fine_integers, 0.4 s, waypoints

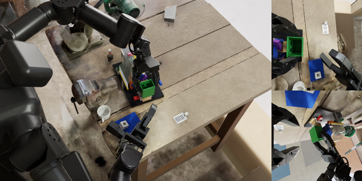R 476 -137 105, 81 57 -15, 28 -15 95, 72. L 519 -27 100, -4 -35 -94, -99 12 0, 76. Camera 103 -640 1211, 27 47 -84, 87 -49 0
47559,-13695,10455,12324,17094,17038,7239,51882,-2701,9989,19003,-21349,3424,7554

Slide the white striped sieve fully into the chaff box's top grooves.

47570,-13684,10475,12313,17092,17037,7275,51488,-3422,10298,18785,-21359,3476,7630
